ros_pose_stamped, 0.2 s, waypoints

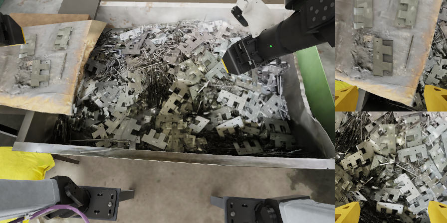R 355 -151 306, 40 28 -87, 57 -82 0, 65. L 330 398 354, 44 11 -89, 26 -96 1, 64. Camera 53 -3 661, 38 5 -92, 7 -100 -3
right_pose: {position: {x: 0.3552, y: -0.1509, z: 0.3059}, orientation: {x: -0.924, y: -0.288, z: -0.240, w: 0.077}}
right_gripper: {position: 0.0649}
left_pose: {position: {x: 0.3303, y: 0.3984, z: 0.3543}, orientation: {x: -0.964, y: -0.130, z: -0.229, w: 0.027}}
left_gripper: {position: 0.0644}

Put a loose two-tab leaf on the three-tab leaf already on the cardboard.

finished: true
